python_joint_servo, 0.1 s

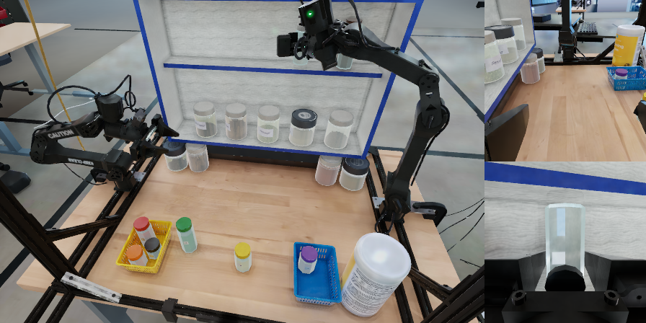R joints -16 93 112 -43 58 20, 244 -126 480, 95 24 -21, -25 97 0, 48. L joints 5 9 23 -24 5 1, -1 239 257, -1 -98 -18, -100 1 1, 79. Camera -604 -89 740, 74 14 -66, 16 -99 -2
right.servo_j([-0.271, 1.620, 1.957, -0.752, 1.005, 0.355])
right.gripper.move(0.048)
left.servo_j([0.082, 0.164, 0.402, -0.413, 0.080, 0.018])
left.gripper.move(0.079)

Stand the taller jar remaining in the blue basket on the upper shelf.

right.servo_j([-0.308, 1.615, 1.920, -0.689, 0.970, 0.316])
right.gripper.move(0.027)
left.gripper.move(0.080)
